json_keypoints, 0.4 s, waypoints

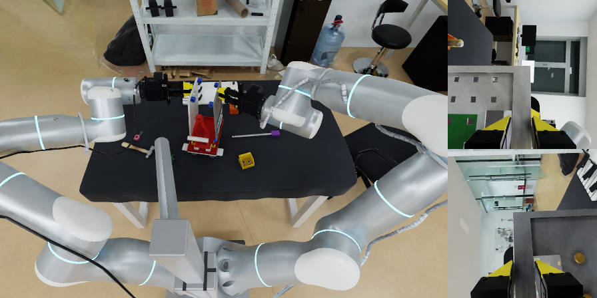R 575 -33 297, 48 87 -7, -6 -4 -100, 19. L 589 84 300, 13 -99 -7, 5 -6 100, 19. Camera -115 -42 965, 55 -1 -84, 1 -100 2
{"right": {"points": [517.2, -137.5, 305.6, 576.5, -32.0, 316.7, 574.0, -33.7, 278.0]}, "left": {"points": [573.8, 202.4, 308.3, 590.3, 82.5, 319.2, 588.4, 85.0, 280.5]}}

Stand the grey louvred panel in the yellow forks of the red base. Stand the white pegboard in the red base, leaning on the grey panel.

{"right": {"points": [516.1, -136.2, 304.7, 574.7, -30.9, 306.3, 573.3, -31.8, 286.3]}, "left": {"points": [573.7, 202.4, 302.7, 589.9, 83.1, 304.3, 588.8, 84.3, 284.3]}}
